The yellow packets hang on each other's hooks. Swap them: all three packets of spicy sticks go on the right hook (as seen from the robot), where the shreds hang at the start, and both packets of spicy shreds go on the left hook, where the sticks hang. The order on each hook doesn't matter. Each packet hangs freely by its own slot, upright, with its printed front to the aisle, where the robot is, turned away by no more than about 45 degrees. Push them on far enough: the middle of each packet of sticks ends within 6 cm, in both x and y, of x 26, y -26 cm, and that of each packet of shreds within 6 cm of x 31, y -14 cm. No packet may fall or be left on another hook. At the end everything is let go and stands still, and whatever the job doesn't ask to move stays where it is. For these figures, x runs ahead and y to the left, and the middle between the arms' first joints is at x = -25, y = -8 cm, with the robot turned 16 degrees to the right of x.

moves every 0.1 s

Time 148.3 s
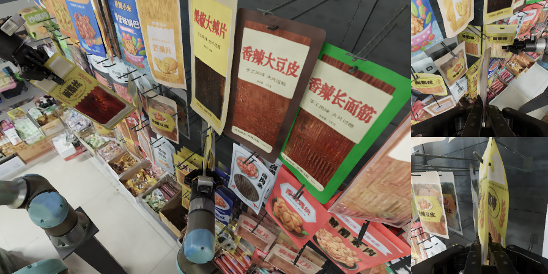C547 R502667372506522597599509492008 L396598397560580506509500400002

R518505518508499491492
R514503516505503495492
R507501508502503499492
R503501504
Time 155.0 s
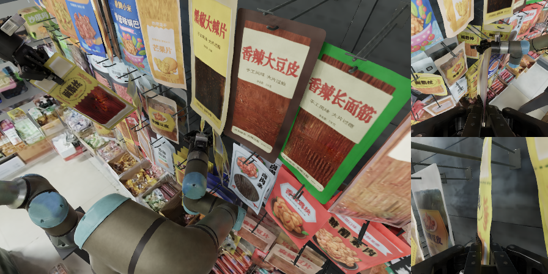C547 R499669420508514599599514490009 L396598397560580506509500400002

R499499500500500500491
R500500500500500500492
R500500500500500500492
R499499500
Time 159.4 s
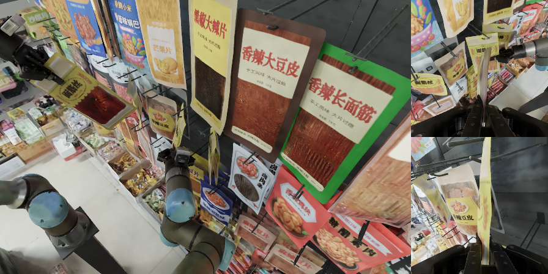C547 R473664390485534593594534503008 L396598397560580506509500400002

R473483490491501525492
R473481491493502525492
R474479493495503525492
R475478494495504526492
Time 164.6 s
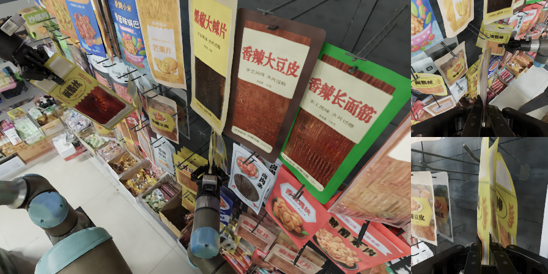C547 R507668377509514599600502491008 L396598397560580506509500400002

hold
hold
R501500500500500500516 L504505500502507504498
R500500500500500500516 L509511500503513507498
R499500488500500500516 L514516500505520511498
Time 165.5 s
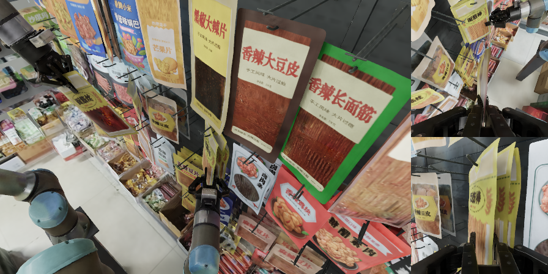C547 R506668364508514599600502491025 L404607397542591495468509406002

R494499455 L516519500507523512498
R479496467500499499525 L516519500506524512498
R464493479500497499525 L517519501506524512498
R450491494500495499525 L516519501506523512498
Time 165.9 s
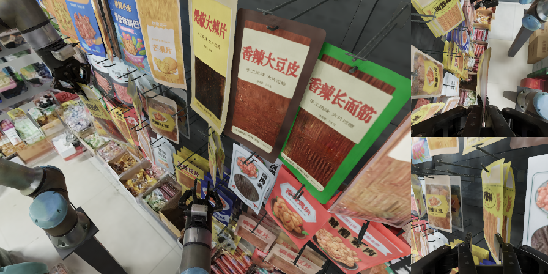C547 R500667353507514599600502492037 L409613397527596492443510418002

R447490501500494499513 L516519501507523512498
R445491505500495499500 L516519501507523512498
R445491504500495498500 L517519501507524512498
R444492502501496499500 L519520499506524511498
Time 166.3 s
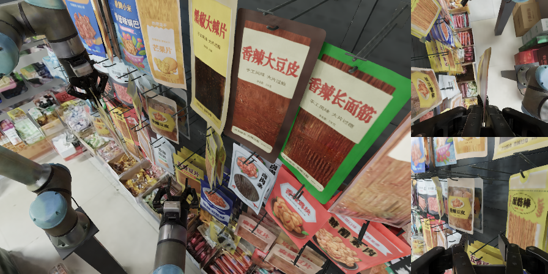C547 R480664354501514599600500499050 L415621398510599495421505439002

R444492502501497499500 L522520497506524510498
R444493501 L527522492504522507498
R445493501500498500500 L531522488503521504498
R447494505 L533521485501518501498
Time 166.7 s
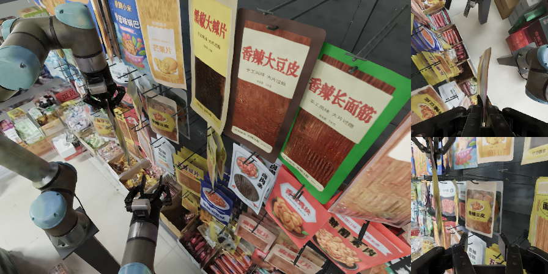C547 R457660355498513599600499502050 L426629394500600500405500468002

R450495511 L533520484500517501498
R463498516 L533520484500516500498
R475499517 L534520484500517500498
R490500510 L529517486500514500498
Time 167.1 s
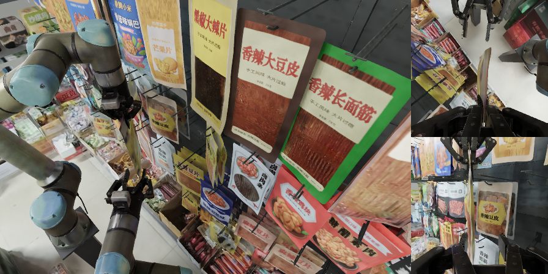C547 R444660361497514599600500503050 L438636389500600500401500488002

R495500504 L524514488500512500498
L513508493500506500498
L506503497
hold
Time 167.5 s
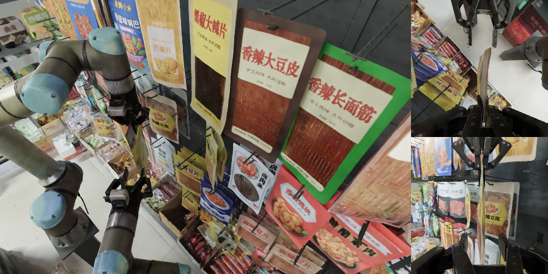C547 R444660361497514599600500503050 L443639386500600500400500496002

hold
hold
hold
hold
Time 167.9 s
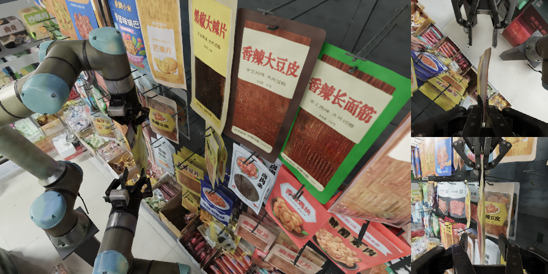C547 R444660361497514599600500503050 L443639386500600500400500496002

hold
hold
hold
hold
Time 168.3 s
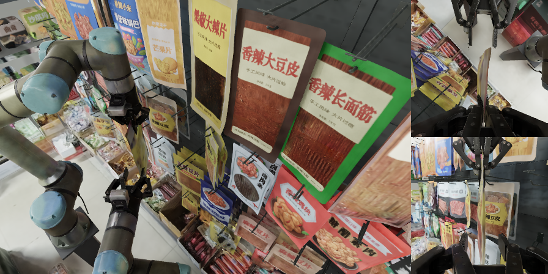C547 R444660361497514599600500503050 L443639386500600500400500496002

hold
hold
hold
hold
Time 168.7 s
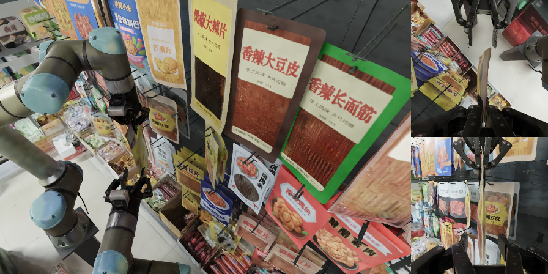C547 R444660361497514599600500503050 L443639386500600500400500496002

hold
hold
R500499512500499500485
R499499525500499500485
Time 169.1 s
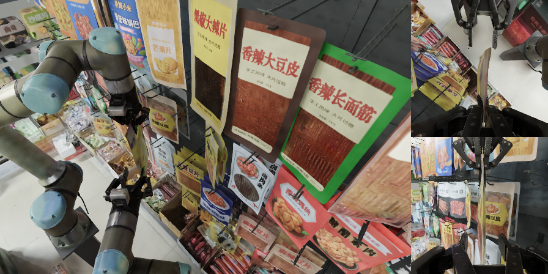C547 R444659363496514599600500504043 L443639386500600500400500496002

R499500539499500500485
R498500542
R498500538
R498500531
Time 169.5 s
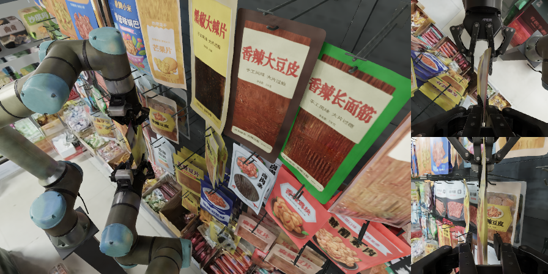C547 R443659377497514599600500503035 L443639386500600500400500496002

R498500517500499500465
R499500507500499500465
R500500501500500500465
R500500500500500500480
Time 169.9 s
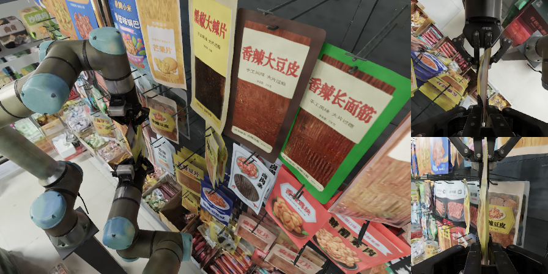C547 R443660380496514599600500504008 L443639386500600500400500496002

R500500500500500500492
R500500500500500500492
R500500500500500500492
hold
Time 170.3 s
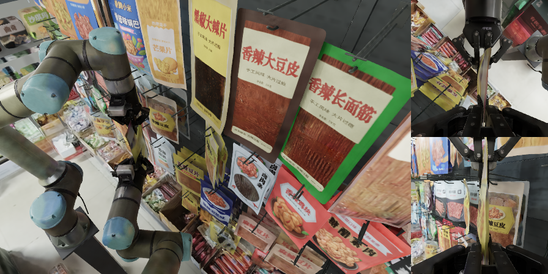C547 R443660380496514599600500504007 L443639386500600500400500496002

hold
hold
hold
L500500500500500500540
L500500500500500500540
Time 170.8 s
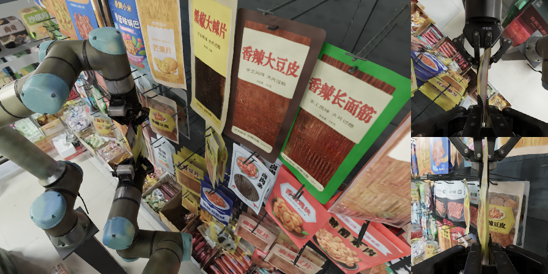C547 R443659380496514599600500504007 L443639386500600500400500496009

L500500500500500500540
L500500500500500500535
L500500500500500500522
L500500500500500500509
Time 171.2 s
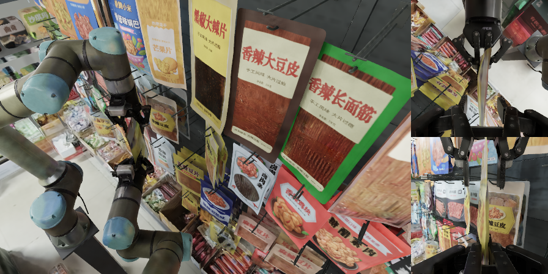C547 R443659380496514599600500504007 L443639386500600500400500496050

hold
hold
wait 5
L500487500
L500474500
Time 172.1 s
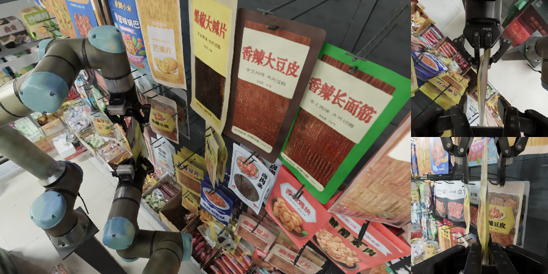C547 R443660380496514599600500504007 L443636386500600500400500496050

R500502498498500506493 L496456501499497499500
R501504495496500513493 L493448501498494498500
R501506491492499522493 L482456504495483494500
R502507490490499527493 L473470505492474491500
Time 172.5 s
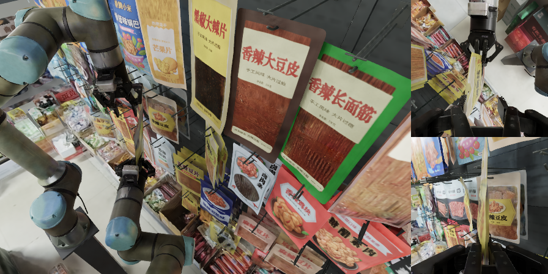C547 R443661378492520598598519504007 L439620387505600497402504483050

R501501491489499530493 L466481507490468489500
R501495493489500530493 L467482507490469489500
R500485495489500530493 L467484508491469490500
R499480497489501530493 L466483507491469490500
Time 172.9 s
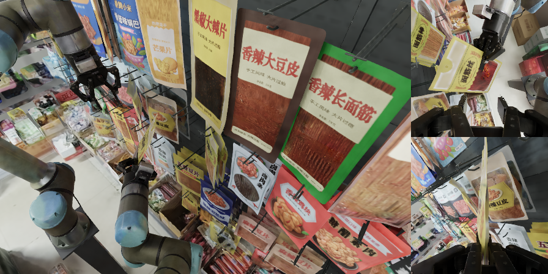C547 R444659376482529594583555499007 L427613390522597489418512444050

R499476499490501529493 L466483507491469489500
R499477500490502529493 L467483507491469489500
R508481507493501521493 L467484508490468489500
R514486514495501514493 L467483508490468489500
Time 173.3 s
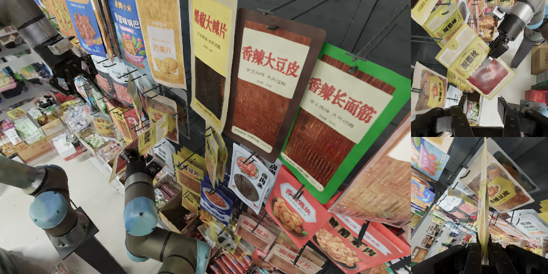C547 R445651377474532591561578490007 L414607392539591490449513415050

R518492516498500505493 L467484508490469489500
R515495514 L467483507491469489500
R509498508 L467484507491469489500
R503499504 L467484507491469489500
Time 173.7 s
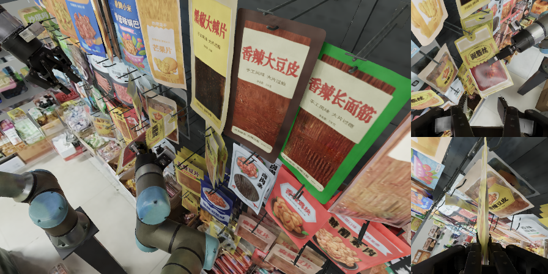C547 R450650381473532591559580489007 L404601395553585497483507402050

L474487506493476492500
L480490505494482494500
L491495503497491497500
L496498501499496498500
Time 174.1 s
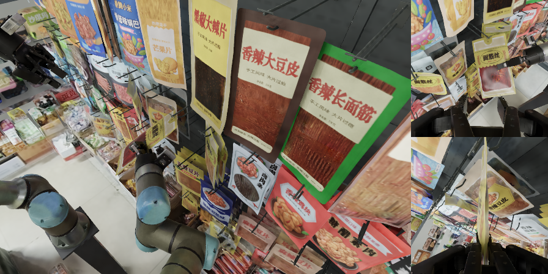C547 R450650381473532591559580489007 L396597397560580505509499400050

hold
hold
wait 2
R503500502
R505500504500499500493
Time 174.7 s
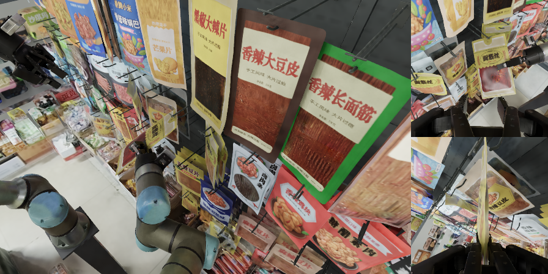C547 R450650382473532591559580489007 L396597397560580505509500400050

R509500507
R511499509
R511499508
R509499507
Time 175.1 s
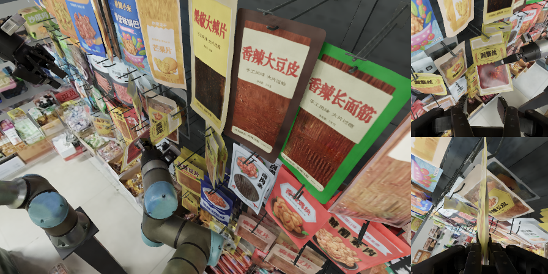C547 R453649385472532591559580489007 L396597397560580505509500400050

R506500504
R504500502
R503502500
R504504500
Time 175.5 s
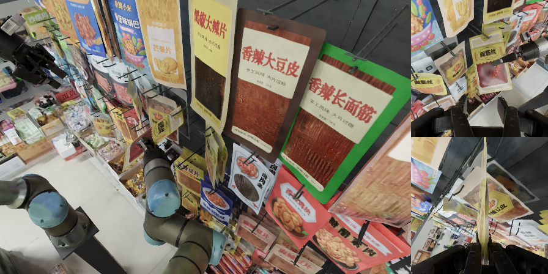C547 R455649385472532591559580489007 L396597397560580505509500400050

R504505500
R504505500
R511513502501497490493
R519522503503495479493
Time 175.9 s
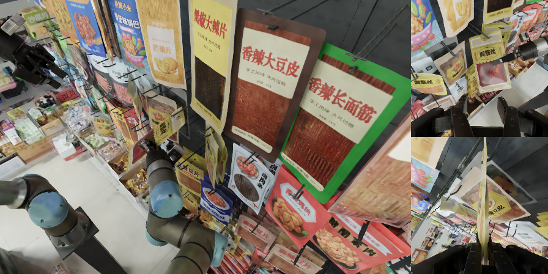C547 R458652386473533590565576492007 L396597397560580505509500400050

R525527504504494472493
R526526504505495473493
R528523507506496473493
R529522509507497473493
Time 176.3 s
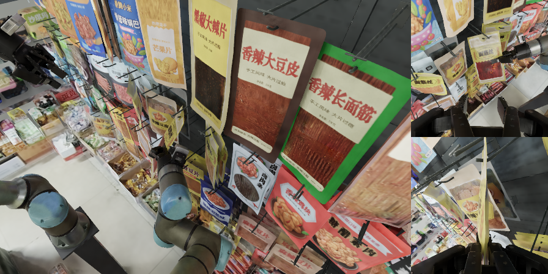C547 R467661388480536591588548501007 L396597397560580505509500400050

R529519512509499473493
R530518513510500474493
R528514518513501476493
R528512521515502477493
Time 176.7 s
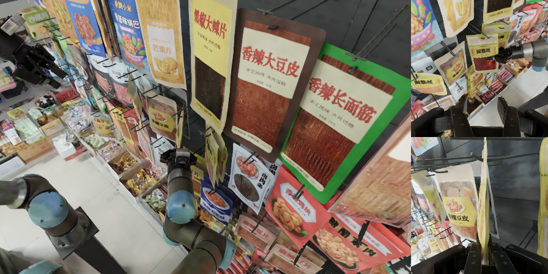C547 R478667394490527596598516505007 L396597397560580505509500400050

R523508520513502483493
R520505517510502487493
R515502514505501494493
R513502513503500497493
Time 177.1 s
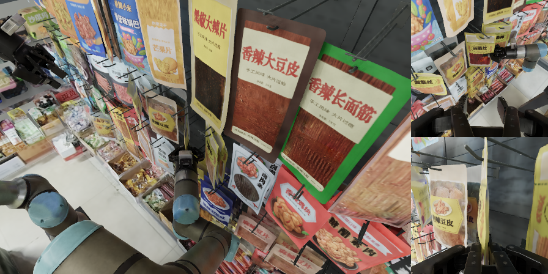C547 R484668400495517598600501505007 L396597397560580505509500400050

R511501511
R511501511501499499493
R512500511
R512501511501499498493
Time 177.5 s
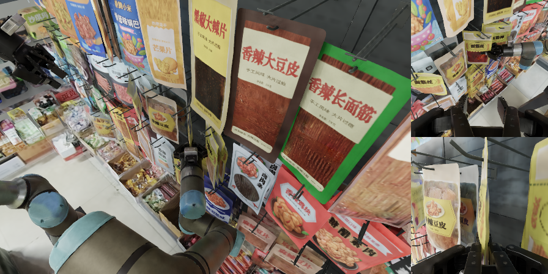C547 R488668403495516599600500506007 L396597397560580505509500400050

R508501507
R504501503
hold
hold
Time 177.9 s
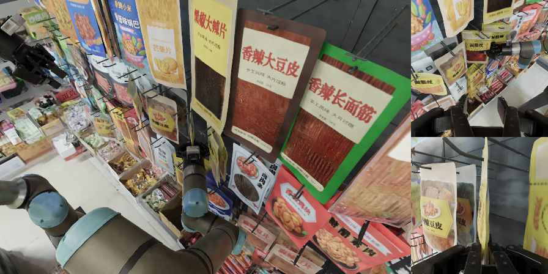C547 R490669405494515599600499506007 L396597397560580505509500400050

hold
hold
hold
hold
